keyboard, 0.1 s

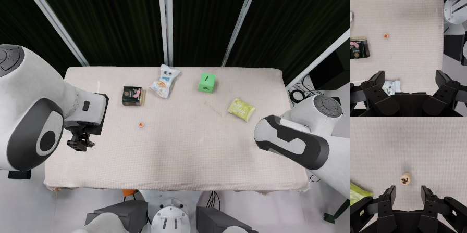R 382 752 188, 1 100 -1, -6 -1 -100, 44. L -237 535 161, 0 100 1, -9 1 -100, 85. Camera 853, 0 94 35, 100 0 0

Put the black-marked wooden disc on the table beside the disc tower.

-
